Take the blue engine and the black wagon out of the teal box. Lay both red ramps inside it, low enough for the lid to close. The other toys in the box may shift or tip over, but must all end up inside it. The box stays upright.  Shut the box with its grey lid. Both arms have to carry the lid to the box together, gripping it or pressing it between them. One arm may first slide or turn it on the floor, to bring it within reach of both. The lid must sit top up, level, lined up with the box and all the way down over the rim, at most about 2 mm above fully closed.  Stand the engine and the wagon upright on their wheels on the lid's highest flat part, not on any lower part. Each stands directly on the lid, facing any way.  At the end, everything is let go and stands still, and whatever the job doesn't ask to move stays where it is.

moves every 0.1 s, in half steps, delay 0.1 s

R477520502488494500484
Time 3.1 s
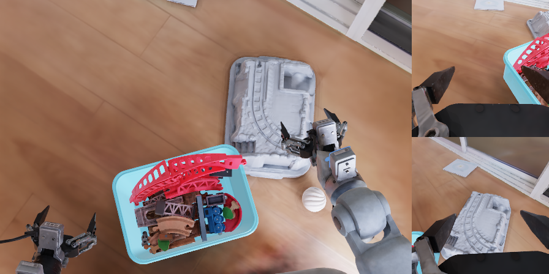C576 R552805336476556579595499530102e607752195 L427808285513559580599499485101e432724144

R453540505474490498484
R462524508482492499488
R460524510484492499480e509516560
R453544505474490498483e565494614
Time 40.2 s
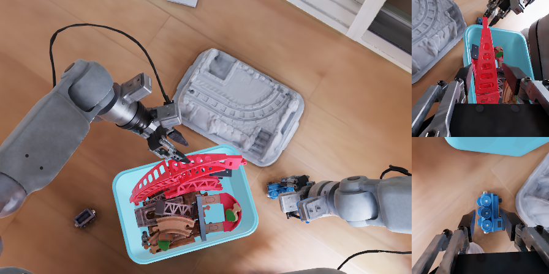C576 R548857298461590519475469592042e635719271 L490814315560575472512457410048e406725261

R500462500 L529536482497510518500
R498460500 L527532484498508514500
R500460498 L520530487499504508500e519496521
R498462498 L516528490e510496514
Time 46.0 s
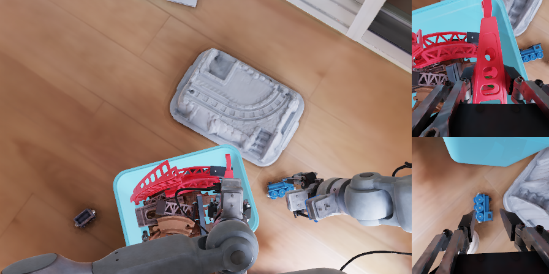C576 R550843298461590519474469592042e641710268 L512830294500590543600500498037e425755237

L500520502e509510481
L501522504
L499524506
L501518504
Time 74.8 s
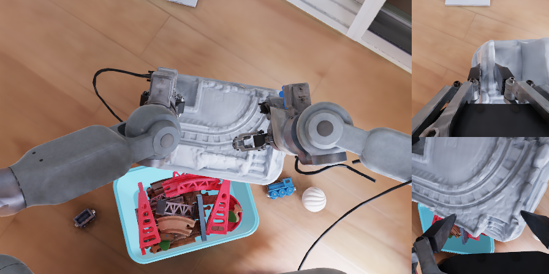C576 R524802317467594513593529521102e633721273 L476805348499585552599509488021e402709267

R470486471501488506500 L516500440497496493490
R468486471501488504500 L516502440497498493490
R465486466501486504500 L507500428497494493490
R460488455501482506500e493490517 L503502415497490493490e479522454
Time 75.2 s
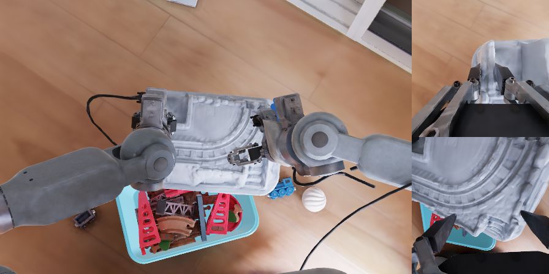C576 R521802310467594510591529530102e632719274 L471805338495585552600508497021e398710261

R468488471501488506500e497482518 L516502440497496493490e489522468
R468486471499488506500 L518502440497496493490
R463484466501486506500 L509496433499492494490
R459486455501482506500 L505500420497490493490
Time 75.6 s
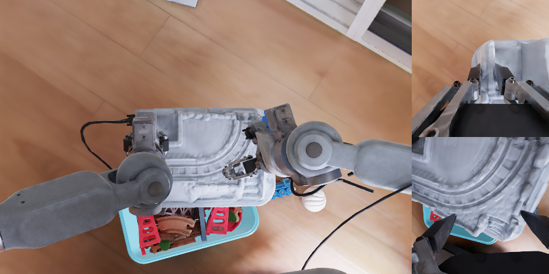C576 R518803303466594507588529537102e632717277 L465806326490585551599508506021e394712254

R467486466499488506500e491488519 L515500442497496493490
R465486464499488506500e488484524 L515500444499498494490
R462484462501484506500 L508498434501492494490
R457488451499482506500 L503502419497490493490
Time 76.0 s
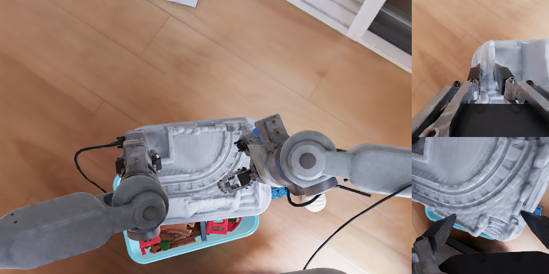C576 R515803297466594504584529545102e630716280 L461806315485585551599508515021e391713248

R463486466499488506500 L513500443497496493490
R466486470499488506500e486488524 L517500454499498494490e494510475
R466488470501488506500e483482528 L518500452501496494490e494512473
R464488470501488506500 L516502450499496492490
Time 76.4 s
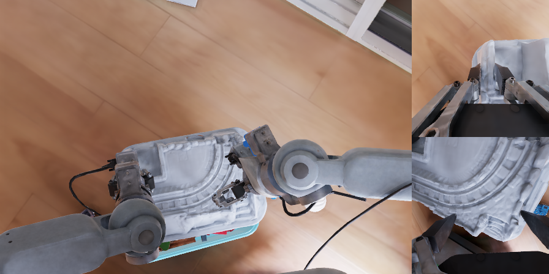C576 R512803291466594500580529552102e628716282 L456806305481585549597509523021e389713242

R468488473499490506500 L518500460499498492490
R469488477499492506500 L521498469499500494490
R474488484499494506500e489482520 L528498478499502494490
R476492486499496506500e490478523 L530504487499504494490
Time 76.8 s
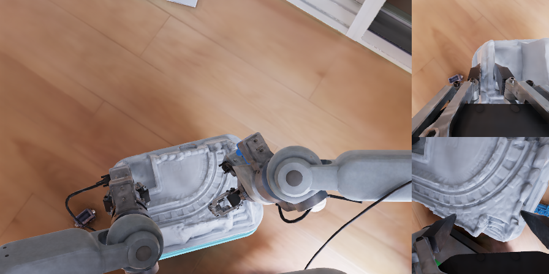C576 R510804287466594499578529556102e625715285 L454807298479585548596509527021e388714238

R477496490499496508500 L530508491501504492490
R477500490499498508500 L530512493501504492490
R477500492499498506500 L531512495499506492490
R477502490499498506500e487490518 L531512495499506494490
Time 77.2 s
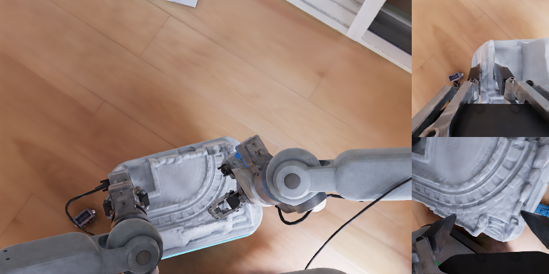C576 R510805286465594498577529557102e624713287 L453809297478585547596508528021e388714237

R477502490499498506500e487484520 L531512495501504494490
R479494495501498506500 L533506497501504492490
R479488495499498506500 L531500499499506494490
R479486495499498506500 L532498501501506494490
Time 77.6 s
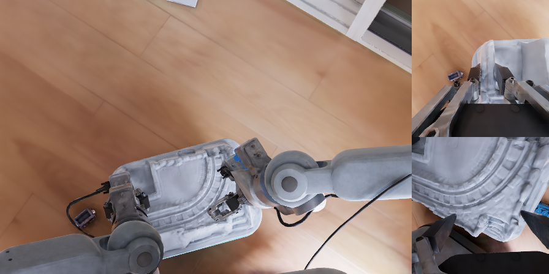C576 R510808286466594498577529557102e623711289 L453811296478586547595509528021e388715237

R476486496501498506500 L532496503501504492490
R476486496499498506500 L532496501501504492490
R477486494499500508500 L532496501501506494490
R479486495499500508500 L532496501501506494490
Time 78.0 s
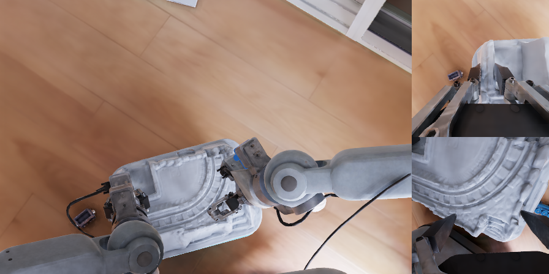C576 R510808286466594498576529558102e623711290 L453812296478586547595509528021e388715237

R479486493499500506500 L532496501501506492490
R479486493499498506500 L532496501501504492490
R477486494499498506500 L530496501501504494490
R477484494499498508500 L530496501501504494490
